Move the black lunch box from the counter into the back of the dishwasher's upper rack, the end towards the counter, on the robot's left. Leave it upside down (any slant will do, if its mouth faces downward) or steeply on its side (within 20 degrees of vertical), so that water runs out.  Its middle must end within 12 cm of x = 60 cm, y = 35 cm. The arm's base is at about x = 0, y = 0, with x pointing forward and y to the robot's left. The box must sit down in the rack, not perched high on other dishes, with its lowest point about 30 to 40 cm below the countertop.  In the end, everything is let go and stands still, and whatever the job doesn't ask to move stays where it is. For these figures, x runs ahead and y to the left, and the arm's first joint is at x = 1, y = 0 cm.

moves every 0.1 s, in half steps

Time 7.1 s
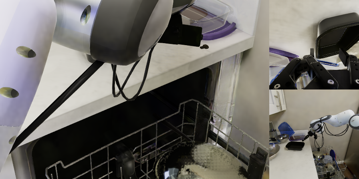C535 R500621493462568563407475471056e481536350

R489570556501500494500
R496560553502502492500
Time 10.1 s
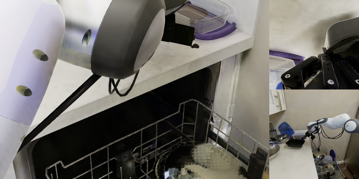C535 R500623501466569564406472481005e480543355

R487478486
R494484490
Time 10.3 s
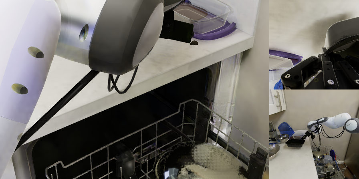C535 R499621500465570563406472480005e479542355

R498494495
hold
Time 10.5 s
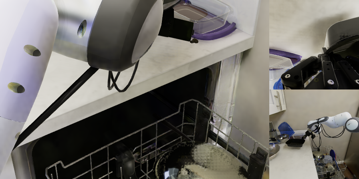C535 R499620499465570563406471480005e479541354

R502504501
R501504503
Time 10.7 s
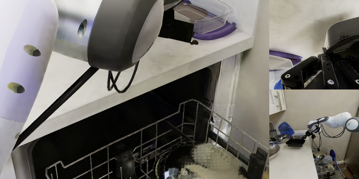C535 R499621499465570563406471481005e479540354

R502500505
R501498507
